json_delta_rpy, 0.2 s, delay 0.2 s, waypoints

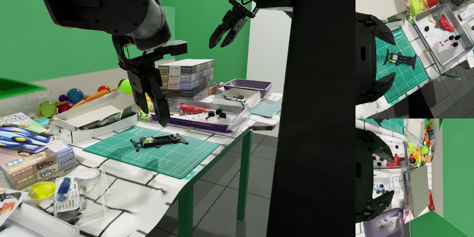R 381 -333 220, 54 16 -83, 28 -96 0, 95. L 205 73 54, 6 -25 -97, -99 14 -10, 95. Camera -387 486 307, 73 -61 -30, -64 -77 0

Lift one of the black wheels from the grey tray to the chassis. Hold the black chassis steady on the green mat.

{"left": {"position": {"x": -14.0, "y": -2.5, "z": -4.1}, "rotation": {"roll": 0.8, "pitch": 0.6, "yaw": -2.0}}}
